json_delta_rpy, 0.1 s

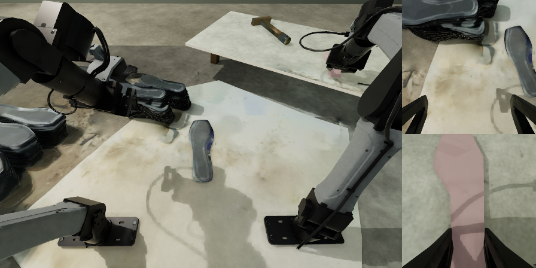R 488 -496 206, 53 -34 -78, -49 -87 4, 38. L 251 217 238, 47 -11 -87, -24 -97 0, 98. Camera -85 4 548, 62 -1 -79, -1 -100 0

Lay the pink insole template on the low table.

{"right": {"position": {"x": -0.2, "y": 0.3, "z": -3.7}, "rotation": {"roll": 0.1, "pitch": 0.3, "yaw": 0.0}, "grip": 0.33}}
